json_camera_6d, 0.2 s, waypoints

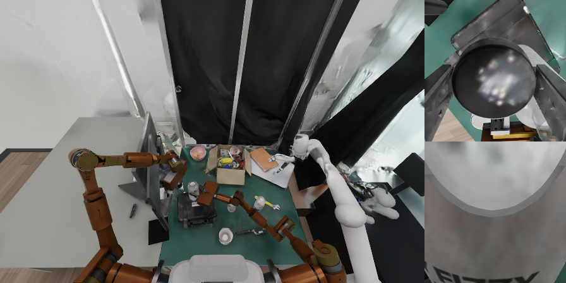R -119 310 1111, -90 -16 40, 40 -66 64, 66. L -200 254 1019, -1 68 73, 44 -66 61, 40. Camera 1329, 0 -68 -74
{"right": {"position": [-0.119, 0.310, 1.111], "rotation": [-0.166, -0.735, -0.658, 0.399, -0.660, 0.637], "gripper": 0.066}, "left": {"position": [-0.200, 0.254, 1.019], "rotation": [-0.898, -0.326, 0.294, 0.439, -0.656, 0.613], "gripper": 0.040}}

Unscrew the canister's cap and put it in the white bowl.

{"right": {"position": [-0.022, 0.277, 1.127], "rotation": [-0.141, -0.761, -0.634, 0.595, -0.577, 0.560], "gripper": 0.055}, "left": {"position": [-0.199, 0.254, 1.019], "rotation": [-0.898, -0.326, 0.294, 0.439, -0.656, 0.613], "gripper": 0.029}}
